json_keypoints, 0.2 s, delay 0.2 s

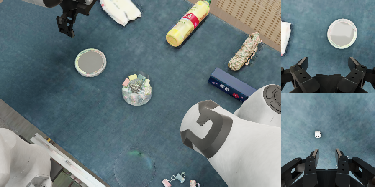R 338 -179 81, -11 5 -99, -76 -65 5, 36. L 425 381 131, 0 0 -100, -98 -17 0, 85. Camera 55 -116 902, 34 24 -91, 58 -82 0
{"right": {"points": [351.2, -185.8, 200.2, 359.7, -161.3, 79.8, 317.2, -197.3, 82.4]}, "left": {"points": [424.5, 380.9, 251.2, 373.1, 371.8, 131.1, 476.4, 389.9, 131.3]}}

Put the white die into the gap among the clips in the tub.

{"right": {"points": [377.4, -201.7, 188.9, 389.9, -172.4, 69.9, 345.1, -205.5, 70.1]}, "left": {"points": [424.4, 380.9, 251.1, 373.1, 371.8, 131.0, 476.3, 389.9, 131.2]}}
